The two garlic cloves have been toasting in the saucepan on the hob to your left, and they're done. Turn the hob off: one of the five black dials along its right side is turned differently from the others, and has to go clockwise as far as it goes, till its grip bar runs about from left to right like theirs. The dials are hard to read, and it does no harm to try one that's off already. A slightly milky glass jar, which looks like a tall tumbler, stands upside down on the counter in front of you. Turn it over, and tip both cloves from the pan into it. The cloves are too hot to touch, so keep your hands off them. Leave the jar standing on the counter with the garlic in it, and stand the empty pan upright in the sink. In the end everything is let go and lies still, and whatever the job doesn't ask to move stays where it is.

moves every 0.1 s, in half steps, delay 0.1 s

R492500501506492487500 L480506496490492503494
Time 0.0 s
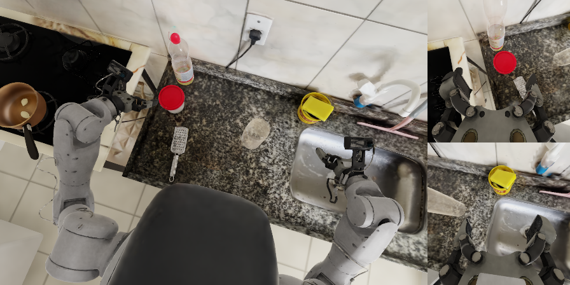C577 R605688289503561579600502495121e589697178 L442683340546560566584495446121e386692241

R481500500512484473500 L460512494480484504494
R476504497512480471500e497490446 L452508494478480505489e452456509
R476506497512480471500e497488446 L452510494478480505492e441444506
R480508496511482469500 L449516493480482509490
R475506495512482471500 L449516491477482507493
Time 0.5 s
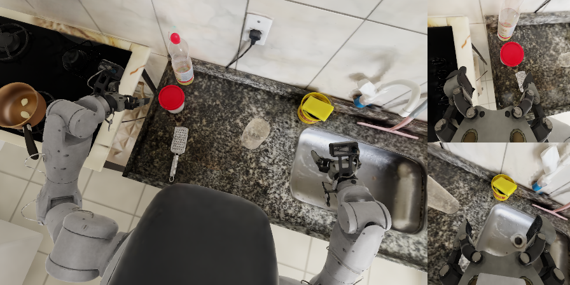C577 R601687290504551586597478508121e587696169 L433686339534572561591490460108e379684243

R475504495512480471500 L451512493477482505490e459446509
R476506497512480471500 L452510494479480507493e452434507
R476506497512482471500 L447516492478480509490
R476506497512482471500 L450516489477482507493
R476504497512480471500 L449514493477482505490e464426505
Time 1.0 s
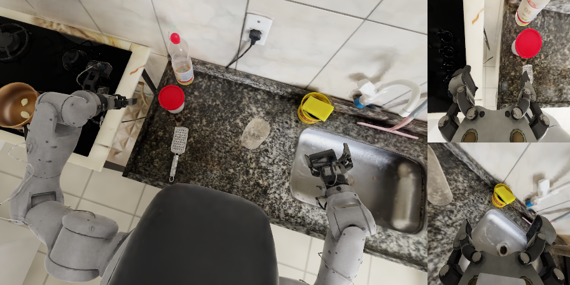C577 R595687290501539592584450520121e583696161 L420690336520585549597489479094e370672245

R475506495512480473500 L449514491477480507493e466420505
R476506497512480473500 L445514493478480509489
R476506497512482471500 L449516491477482507492
R478508497512482471500 L451514493477480505490
R476510497512480471500 L449512491477480507493
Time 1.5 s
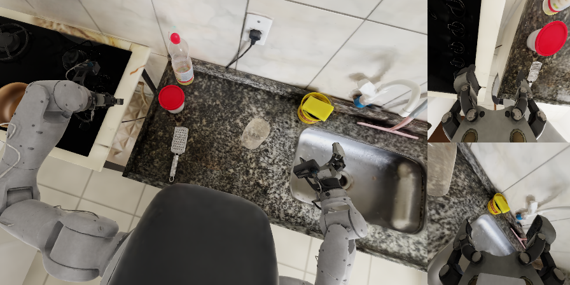C577 R589687290493527596563426525121e581694155 L408693334509594533600491498079e364654247

R479510499511480469500 L449512491477480507490
R477510499511480469500 L449512491479480507493e493408511
R476508497510482472500 L451512493481478506490e496422508
R476510497510482472500 L449514491482476508493
R477508499512480471500 L450516487487476511493e503540510
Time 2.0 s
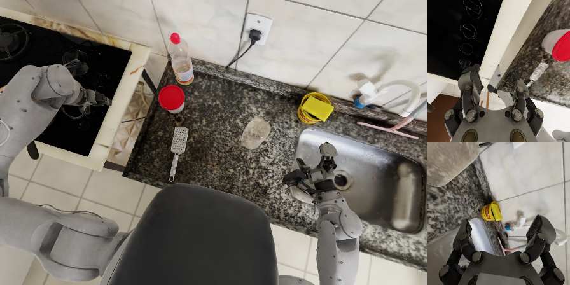C577 R583687289483518597535409523121e585688150 L397696331502599516598496518065e362633249

R479510499511480469500 L461516490492474507500e497580503
R479508499511480469500 L462518485495466504500e493564492
R476508497512480471500 L453522484497460505500e491534486
R477508499512482471500 L468520485501468504500e495500485
R479508499511482469500 L480514490503472503500
